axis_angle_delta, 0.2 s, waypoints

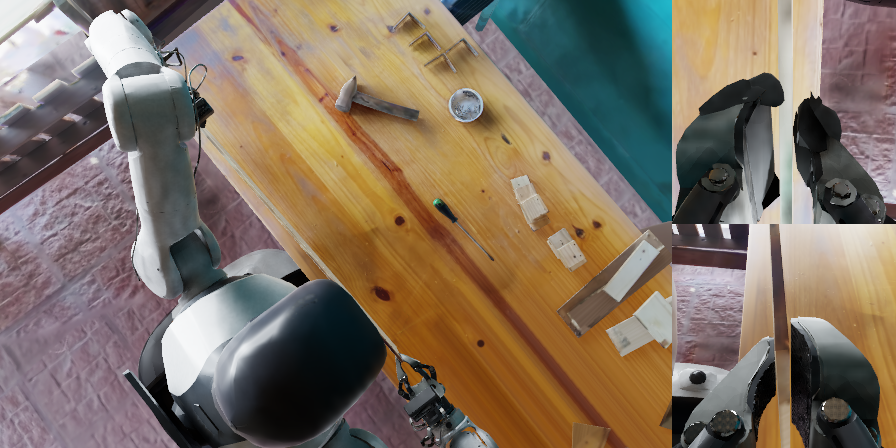R 192 -180 243, 5 99 -14, 100 -4 6, 6. L 172 489 254, 5 -53 -84, -100 -3 -4, 5. Camera 177 44 1456, 8 7 -99, 77 -63 2

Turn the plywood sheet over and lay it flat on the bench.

right position: 2.0 0.3 -0.2; rotation: -0.01 0.98 -0.22 8.6; gripper: 0.0
left position: 2.5 0.2 0.0; rotation: 0.00 0.99 -0.12 7.7; gripper: 0.0
